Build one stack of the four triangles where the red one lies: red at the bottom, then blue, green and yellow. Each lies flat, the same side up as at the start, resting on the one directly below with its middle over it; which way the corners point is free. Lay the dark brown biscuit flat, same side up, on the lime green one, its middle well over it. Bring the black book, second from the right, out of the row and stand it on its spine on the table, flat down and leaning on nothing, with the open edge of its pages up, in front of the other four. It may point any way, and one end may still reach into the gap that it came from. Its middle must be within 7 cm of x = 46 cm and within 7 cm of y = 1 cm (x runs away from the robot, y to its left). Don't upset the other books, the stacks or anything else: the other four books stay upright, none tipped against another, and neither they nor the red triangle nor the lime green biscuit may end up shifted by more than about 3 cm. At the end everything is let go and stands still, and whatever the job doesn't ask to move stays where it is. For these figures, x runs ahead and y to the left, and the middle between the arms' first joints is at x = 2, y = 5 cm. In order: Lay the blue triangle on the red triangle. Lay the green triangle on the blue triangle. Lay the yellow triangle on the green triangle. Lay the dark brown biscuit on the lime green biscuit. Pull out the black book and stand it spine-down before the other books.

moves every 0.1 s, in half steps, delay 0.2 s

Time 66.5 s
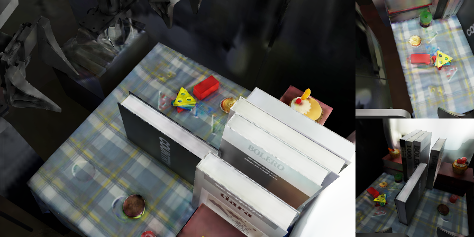C561 R450622331591536478475501403074 L502636392535582455421500438073

hold
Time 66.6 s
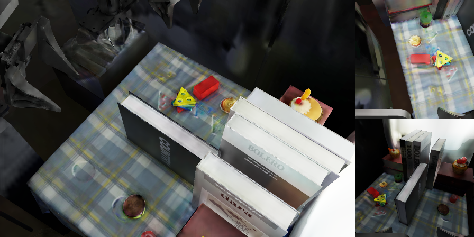C561 R450622331591536478475501403074 L502636392535582455421500438073

done
